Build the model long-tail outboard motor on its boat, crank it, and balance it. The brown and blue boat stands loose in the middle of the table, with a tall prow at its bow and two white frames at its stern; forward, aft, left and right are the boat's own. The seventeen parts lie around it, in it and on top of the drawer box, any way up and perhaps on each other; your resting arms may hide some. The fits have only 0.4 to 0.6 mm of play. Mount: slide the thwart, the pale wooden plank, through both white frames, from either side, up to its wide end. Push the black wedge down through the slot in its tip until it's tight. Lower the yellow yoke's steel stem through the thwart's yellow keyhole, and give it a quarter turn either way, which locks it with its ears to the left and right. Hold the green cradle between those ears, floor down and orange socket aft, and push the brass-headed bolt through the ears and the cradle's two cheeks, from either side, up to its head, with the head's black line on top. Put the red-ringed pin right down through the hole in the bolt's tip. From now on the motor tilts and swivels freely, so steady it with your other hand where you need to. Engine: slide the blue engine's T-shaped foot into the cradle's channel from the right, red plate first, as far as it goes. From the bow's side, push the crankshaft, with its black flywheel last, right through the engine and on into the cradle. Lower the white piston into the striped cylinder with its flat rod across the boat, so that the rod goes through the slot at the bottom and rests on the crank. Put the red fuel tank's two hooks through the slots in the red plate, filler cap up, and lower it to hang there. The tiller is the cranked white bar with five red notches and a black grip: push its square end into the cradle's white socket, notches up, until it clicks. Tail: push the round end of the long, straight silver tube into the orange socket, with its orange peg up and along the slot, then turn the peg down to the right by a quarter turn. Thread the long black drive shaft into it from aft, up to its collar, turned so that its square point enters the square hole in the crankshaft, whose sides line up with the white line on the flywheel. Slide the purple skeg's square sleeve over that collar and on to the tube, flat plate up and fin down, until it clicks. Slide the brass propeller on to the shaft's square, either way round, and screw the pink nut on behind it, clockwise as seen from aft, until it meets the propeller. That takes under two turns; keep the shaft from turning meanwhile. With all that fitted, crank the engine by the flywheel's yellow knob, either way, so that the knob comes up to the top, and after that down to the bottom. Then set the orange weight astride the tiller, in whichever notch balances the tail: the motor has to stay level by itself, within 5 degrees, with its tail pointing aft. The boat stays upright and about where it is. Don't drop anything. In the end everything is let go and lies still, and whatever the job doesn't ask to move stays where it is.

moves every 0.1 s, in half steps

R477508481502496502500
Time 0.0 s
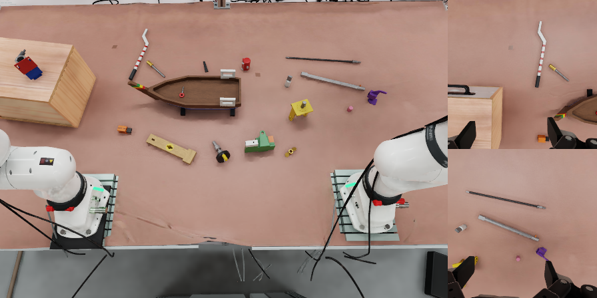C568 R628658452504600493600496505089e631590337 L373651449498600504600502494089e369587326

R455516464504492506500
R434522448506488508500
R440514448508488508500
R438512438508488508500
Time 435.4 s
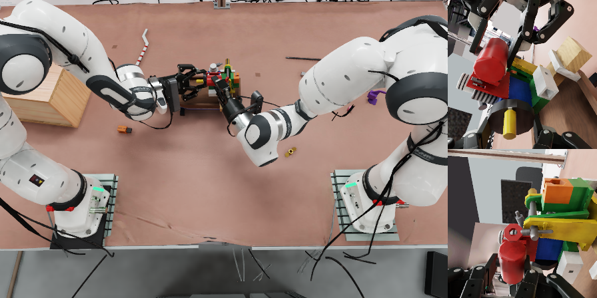C568 R489702400452503588503600498038e588601332 L481716413589522541502586450056e391596341

R496504502
R496504502
R498504502
hold
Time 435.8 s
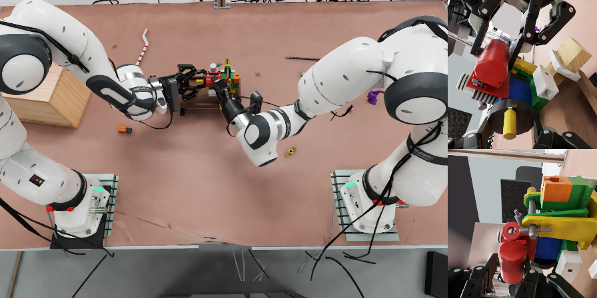C568 R489702400452503588503600498038e588601332 L481716413589522541502586450056e391596341

hold
hold
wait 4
R502500500498502498490
hold
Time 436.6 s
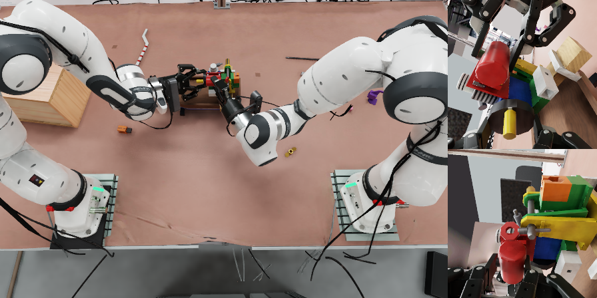C568 R489703401452503588503600498038e588601332 L481716413589522541502586450056e391596341

hold
hold
R502498496
R502498496
R502498498
hold
R502498500
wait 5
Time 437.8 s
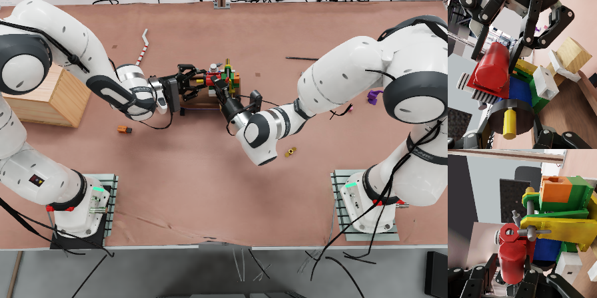C568 R489703401452504588504600498038e588601332 L482716413589522541502586450056e391596341

hold
hold
hold
hold
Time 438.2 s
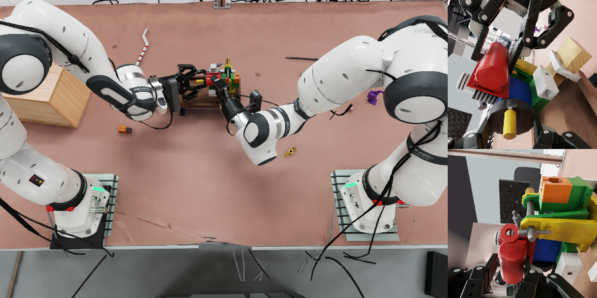C568 R489703401453504588504600498038e588601332 L482716413589522541502586450056e391596341

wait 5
R502498500
R502498502
hold
R502498504
R502498504
R502500504
R502500504
R502502504
R502504504
R502506504
R502508504
R502508504
R502510504
R502512504
R502514504
R502514504
R502516504
R502516504
R502516504
R502516504
R502516504
R502516504
R502514502
R500512502
R500512502
R500512502
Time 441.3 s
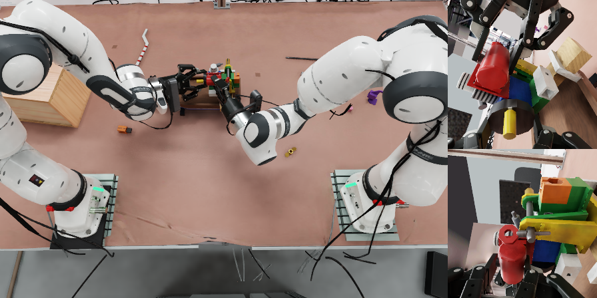C568 R489703402453503588504600498038e588601333 L482716413589522541502586450056e391596341

R500512502
R500512502
R500512502
R500512502
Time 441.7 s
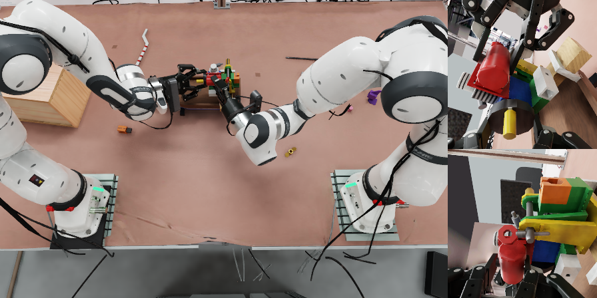C568 R489704402452503588504600499038e587602333 L482716413589522541502586450056e391596341

R500510502
R500508502
R500508502
R500506502
R500506502
R500506502
R500506502
R500506502
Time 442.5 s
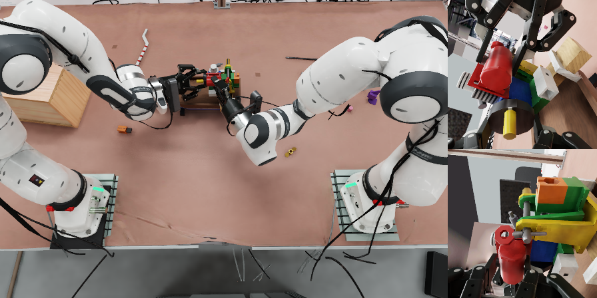C568 R489705402452503588504600498038e587602333 L482716413589522541502586449056e391596341

hold
hold
hold
R500500500498500500514
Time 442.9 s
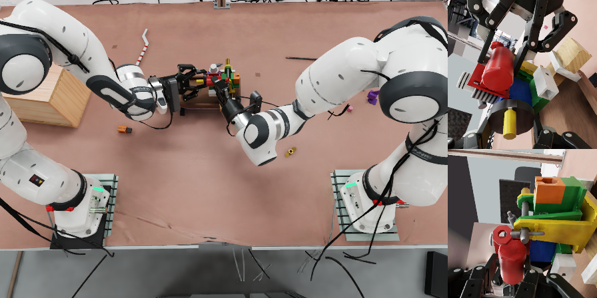C568 R489705402452503588504600498038e587602333 L481716413589522541502586449056e391596341

R500500500498500500514
R500500500498500500514
R500496500500500500509
R494486494
